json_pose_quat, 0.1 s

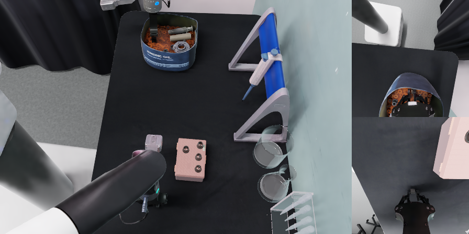R 443 -98 22, 0 0 -100, 100 4 0, 24. L 367 457 83, -3 -1 -100, -19 98 -1, 10. Camera 533 -286 888, -6 48 -88, 99 12 0
{"right": {"position": [0.443, -0.098, 0.022], "rotation": [0.003, 0.694, 0.720, 0.000], "gripper": 0.024}, "left": {"position": [0.367, 0.457, 0.083], "rotation": [0.017, 0.094, -0.995, 0.005], "gripper": 0.010}}

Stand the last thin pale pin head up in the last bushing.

{"right": {"position": [0.441, -0.096, 0.018], "rotation": [0.001, 0.693, 0.721, -0.001]}, "left": {"position": [0.367, 0.457, 0.080], "rotation": [0.016, 0.094, -0.995, 0.003], "gripper": 0.009}}
